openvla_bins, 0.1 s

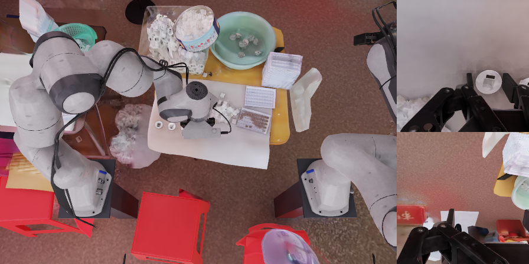R 548 -289 979, -1 -14 99, -100 3 0, 87. L -3 -11 1287, 1 36 93, -100 3 -1, 43. Camera 1217, -2 -36 -93

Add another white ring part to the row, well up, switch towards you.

128 128 128 128 128 128 254 128 128 128 128 128 128 127
